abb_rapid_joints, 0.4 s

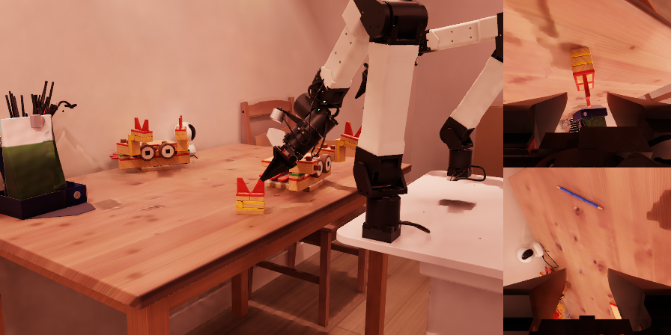R joints -10 59 51 -38 -12 -82, 307 -324 217, 70 9 -71, -71 26 -66, 46. L joints -33 82 39 -28 -42 -50, 287 251 87, 56 43 -71, -45 88 18, 53. Camera -296 1139 334, 56 -80 -21, -82 -58 0
T_ROB_R: MoveAbsJ [-9.8,58.9,51.4,-38.0,-12.0,-82.4], vmax, fine, tool0;
T_ROB_R: g_MoveTo 45.6;
T_ROB_L: MoveAbsJ [-33.4,81.7,39.1,-28.4,-41.8,-49.8], vmax, fine, tool0;
T_ROB_L: g_MoveTo 52.6;

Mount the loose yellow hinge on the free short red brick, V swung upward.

T_ROB_L: MoveAbsJ [-23.3,87.8,54.1,-46.0,-25.6,-43.0], vmax, fine, tool0;
T_ROB_L: g_MoveTo 53.0;
